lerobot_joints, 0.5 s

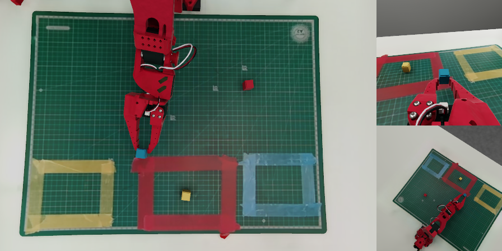R joints 9 18 41 -38 92, 307 -40 57, 92 -15 -36, -16 -99 -1, 16. Camera 291 23 420, -6 2 -100, -3 100 2
{"j1.pos": 8.9, "j2.pos": 17.8, "j3.pos": 40.8, "j4.pos": -37.8, "j5.pos": 92.2, "grip.pos": 14}

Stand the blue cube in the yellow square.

{"j1.pos": 18.3, "j2.pos": 34.3, "j3.pos": 13.2, "j4.pos": -27.3, "j5.pos": 92.1, "grip.pos": 0}
